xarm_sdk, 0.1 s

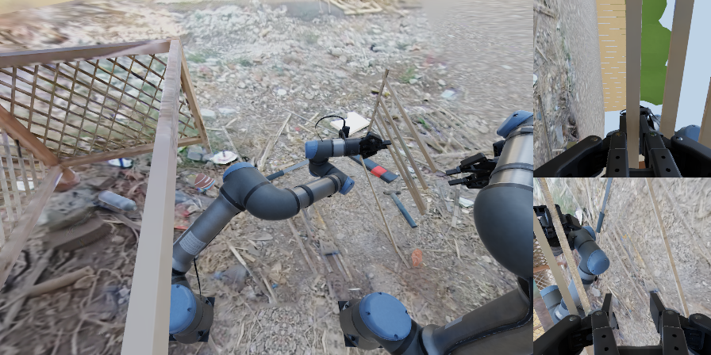R 388 -601 365, 17 78 -60, -28 -55 -79, 42. L 557 -436 369, -1 -99 12, -3 12 99, 14. Camera -102 22 920, 65 3 -76, 3 -100 -1
right.set_servo_cartesian([388.3, -600.6, 364.5, -127.3, 7.1, -17.9])
right.set_gripper_position(407)
left.set_servo_cartesian([557.2, -436.1, 369.0, 83.2, -1.6, -0.6])
left.set_gripper_position(139)

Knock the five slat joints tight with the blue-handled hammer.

right.set_servo_cartesian([388.3, -600.6, 364.4, -127.2, 7.2, -18.0])
right.set_gripper_position(408)
left.set_servo_cartesian([567.6, -452.3, 365.7, 90.4, -3.5, 1.1])
left.set_gripper_position(3)
